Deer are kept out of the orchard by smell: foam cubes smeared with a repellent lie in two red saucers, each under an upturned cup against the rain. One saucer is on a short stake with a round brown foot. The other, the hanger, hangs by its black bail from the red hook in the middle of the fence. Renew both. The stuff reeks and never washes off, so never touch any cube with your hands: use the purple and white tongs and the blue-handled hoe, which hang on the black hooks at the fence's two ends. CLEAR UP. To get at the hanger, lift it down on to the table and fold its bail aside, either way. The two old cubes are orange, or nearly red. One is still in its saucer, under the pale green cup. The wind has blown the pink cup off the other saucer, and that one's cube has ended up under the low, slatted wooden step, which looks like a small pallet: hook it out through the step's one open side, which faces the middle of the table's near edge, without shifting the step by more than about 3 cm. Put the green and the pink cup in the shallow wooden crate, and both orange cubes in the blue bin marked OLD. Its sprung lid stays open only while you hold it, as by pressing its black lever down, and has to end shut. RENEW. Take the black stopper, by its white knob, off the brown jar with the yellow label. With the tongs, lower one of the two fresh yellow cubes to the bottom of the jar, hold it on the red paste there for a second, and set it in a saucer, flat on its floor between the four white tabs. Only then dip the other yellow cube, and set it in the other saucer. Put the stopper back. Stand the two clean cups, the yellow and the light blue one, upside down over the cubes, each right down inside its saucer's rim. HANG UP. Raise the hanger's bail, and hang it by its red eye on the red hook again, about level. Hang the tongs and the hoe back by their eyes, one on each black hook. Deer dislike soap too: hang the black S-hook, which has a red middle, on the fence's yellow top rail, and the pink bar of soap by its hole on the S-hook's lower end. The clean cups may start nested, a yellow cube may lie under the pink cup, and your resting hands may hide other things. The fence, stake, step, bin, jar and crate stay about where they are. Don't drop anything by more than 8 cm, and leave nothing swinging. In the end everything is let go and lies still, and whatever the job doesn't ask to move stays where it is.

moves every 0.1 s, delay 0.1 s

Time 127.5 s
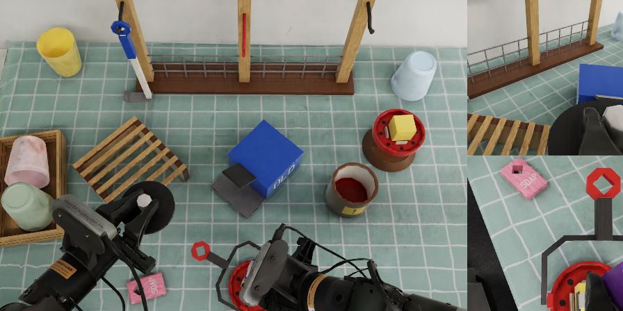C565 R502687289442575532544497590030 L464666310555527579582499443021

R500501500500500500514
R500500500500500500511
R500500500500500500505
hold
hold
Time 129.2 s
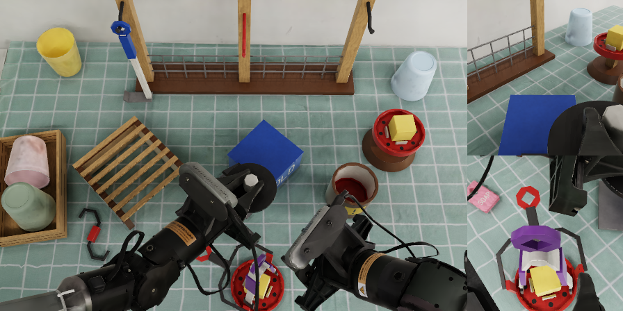C565 R521669297451575544565499576041 L506672321566530569572500431021

R570495529500531500500 L580505518503513497490
R567497527500531500500 L580507517502514497490
R566498526500531500500 L580510516501514498490
R565498525500531500500 L566520513501512499490
R565497525500531500500 L552529510500509499490
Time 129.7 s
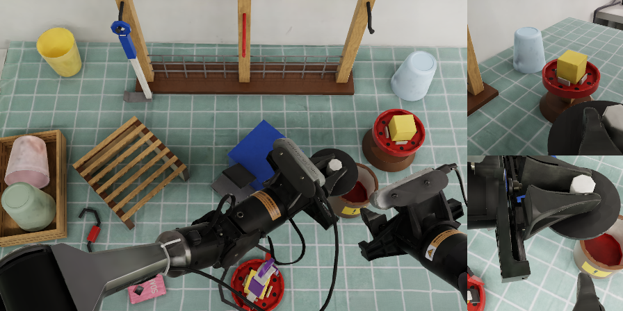C565 R552667310477575562593498537041 L538677328578526556558500419021

R563496525500530500500 L530532505500505499490
R562494526501529501500 L515529502
R549493524502522501500 L507514501
R538492520503516501500 L504503500
R520492513503508501500 L503498500
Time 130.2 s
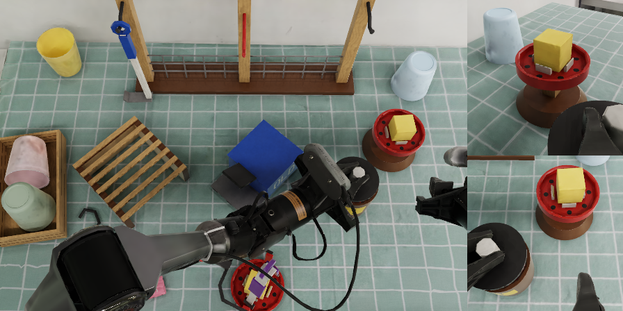C565 R578667317504575566600498497041 L548689330581528551554500416021

R508493507503504501500 L503497499
R501493504 L502498499
R499494504 L502498499
R499494503 L502499499
R499494503 L502500499
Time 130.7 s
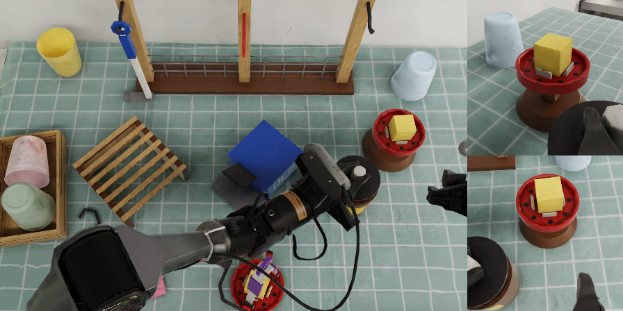C565 R581667319507575566600498492041 L548688330581526552554500416021

R499495502
R499496502
R499498501
hold
hold
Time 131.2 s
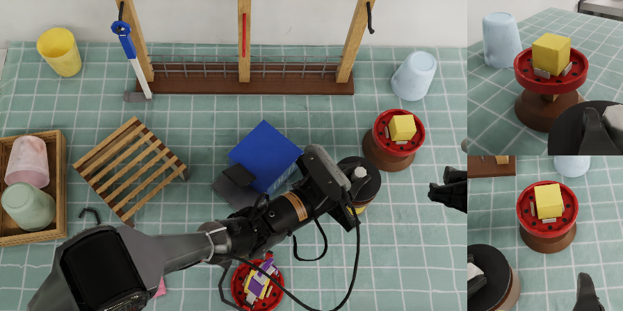C565 R581665320507574567600498491041 L548689330582526552553500416021

hold
L501503500
L501507499
L501511499
L500512500
L499510500
L499506500
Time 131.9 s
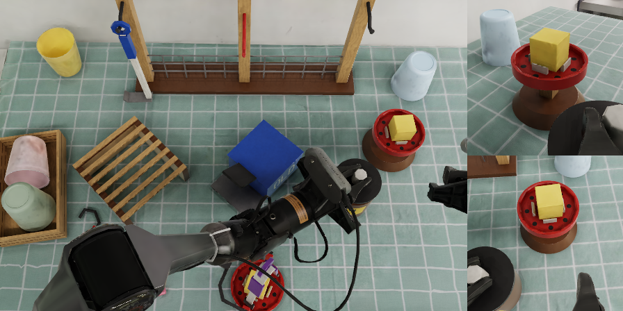C565 R581665320507574567600499491041 L549691330582525552553500415021

L498505499
L498505499
L498505499
L498505499
L498505499
L499504500
